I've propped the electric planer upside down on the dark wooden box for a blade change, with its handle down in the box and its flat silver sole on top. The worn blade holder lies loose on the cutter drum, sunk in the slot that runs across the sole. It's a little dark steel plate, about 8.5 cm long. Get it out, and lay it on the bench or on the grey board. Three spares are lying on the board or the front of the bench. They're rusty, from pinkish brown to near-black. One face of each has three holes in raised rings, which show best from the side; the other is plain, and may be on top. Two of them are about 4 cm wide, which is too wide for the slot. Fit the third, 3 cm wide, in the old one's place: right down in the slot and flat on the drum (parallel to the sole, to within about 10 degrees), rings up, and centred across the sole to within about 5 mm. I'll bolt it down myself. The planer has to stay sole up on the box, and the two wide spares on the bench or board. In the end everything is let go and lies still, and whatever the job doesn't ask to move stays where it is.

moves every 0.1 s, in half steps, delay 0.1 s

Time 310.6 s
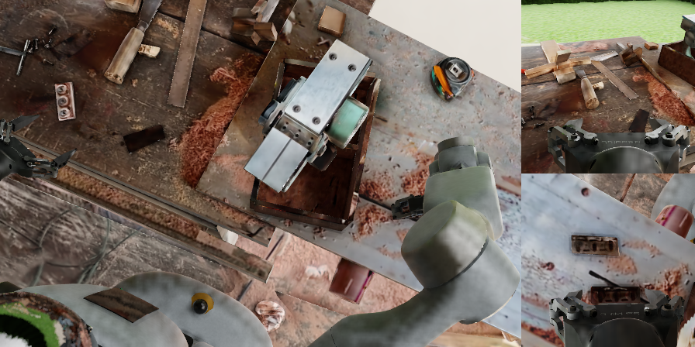C577 R578837303498600494401498490096e553687264 L400807343556555561575498434102e333762209

R542502404503494501500e525482451
R530500430503496501500e517486464
R514496467
R504496488
R499496504
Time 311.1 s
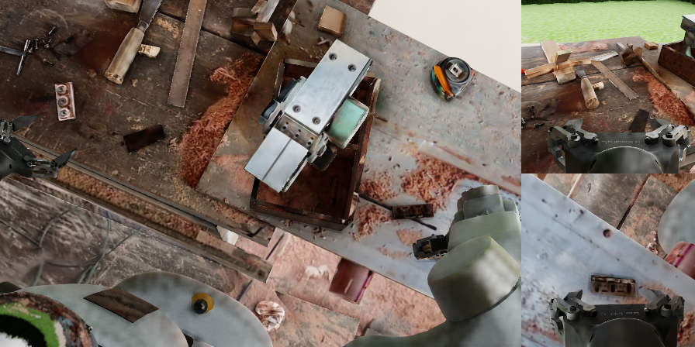C577 R586837286498600496401498485096e557683254 L400807343556555561575498434102e333762209

R499496504
R499496504
R501498504
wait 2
R499510498
R500522494500498500500
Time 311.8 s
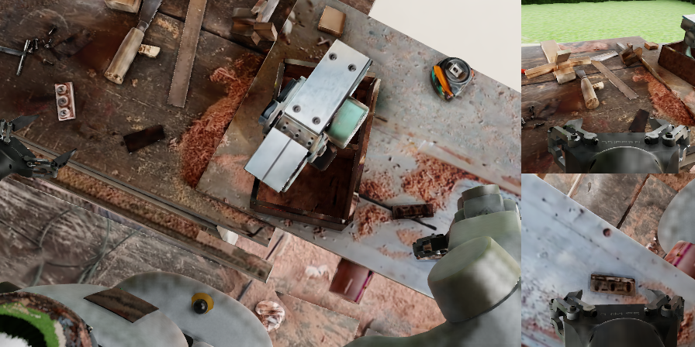C577 R586837287498600497401498485096e557683254 L400807343556555561575498434102e333762209

R501530491
R500530494
R499524498
R499520498
R501514497
